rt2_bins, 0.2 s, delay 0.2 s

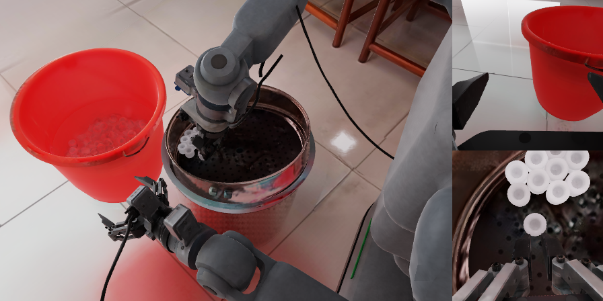R 436 -6 306, 15 -4 -99, -27 -96 0, 12. L 534 193 363, 94 -18 -29, -17 -98 4, 101. Camera 157 439 1078, 26 -51 -82, -89 -45 0

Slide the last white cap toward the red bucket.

0 132 127 128 128 128 128 224 128 128 128 128 128 128 0
